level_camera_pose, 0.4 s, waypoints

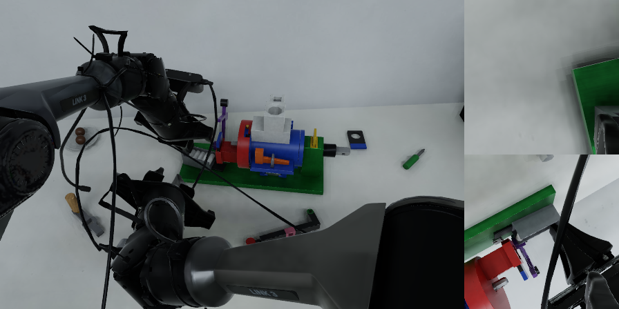R -123 443 380, -11 42 90, -86 -50 13, 19. L -112 501 515, 14 93 35, 92 1 -38, 4. Camera 547, -4 72 69, 100 5 0
R469611345489542590414450513019 L472625379514593535592501462004

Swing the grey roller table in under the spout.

R469611345489541590414450512020 L472625378505593537599502483000
